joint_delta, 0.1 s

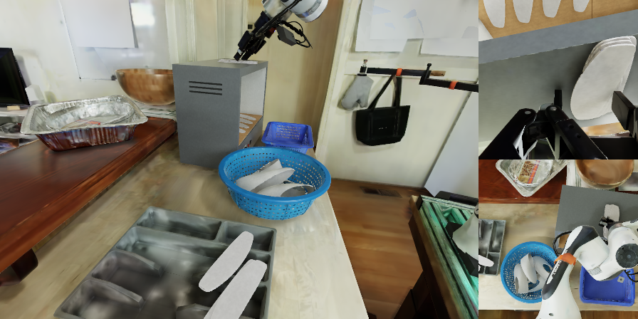R joints -21 21 0 -88 26 143 -31, 771 -248 357, 62 4 -78, 6 99 11, 52. Camera 403 608 401, 35 -83 -44, -92 -40 4

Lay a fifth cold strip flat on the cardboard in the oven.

R500495500494500499499499
